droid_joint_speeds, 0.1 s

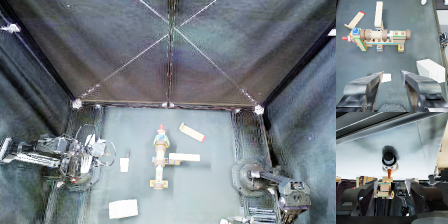R joints 92 18 38 -52 79 149, -242 -319 56, 36 78 -51, -91 41 -1, 56. L joints -2 -48 24 2 77 -2, 1 254 332, 1 -59 -81, -100 0 -1, 29. Camera -220 6 1246, 44 0 -90, 3 -100 2

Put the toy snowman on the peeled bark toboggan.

[-0.02, 0.15, 0.02, -0.05, -0.11, 0.13, 0.10, 0.00, 0.00, 0.00, 0.00, 0.00, 0.00, 0.51]
